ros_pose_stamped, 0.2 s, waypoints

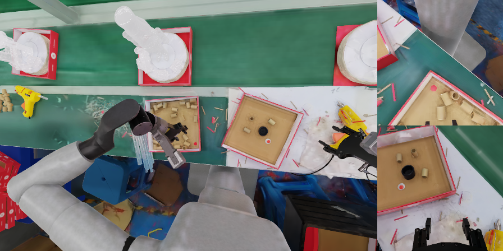R 298 -296 118, 31 56 -77, 87 -49 -1, 54. L 212 216 60, -26 -30 -92, -75 66 0, 39. Camera 324 51 762, -9 19 -98, 14 -97 -20
right_pose: {position: {x: 0.2982, y: -0.2961, z: 0.1180}, orientation: {x: -0.812, y: -0.476, z: -0.291, w: 0.175}}
right_gripper: {position: 0.0538}
left_pose: {position: {x: 0.2121, y: 0.2164, z: 0.0600}, orientation: {x: 0.401, y: -0.893, z: 0.085, w: 0.184}}
left_gripper: {position: 0.0388}

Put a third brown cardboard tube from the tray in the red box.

right_pose: {position: {x: 0.2983, y: -0.2959, z: 0.1180}, orientation: {x: -0.812, y: -0.476, z: -0.291, w: 0.173}}
right_gripper: {position: 0.0547}
left_pose: {position: {x: 0.2002, y: 0.2042, z: 0.0223}, orientation: {x: 0.402, y: -0.892, z: 0.084, w: 0.188}}
left_gripper: {position: 0.0391}
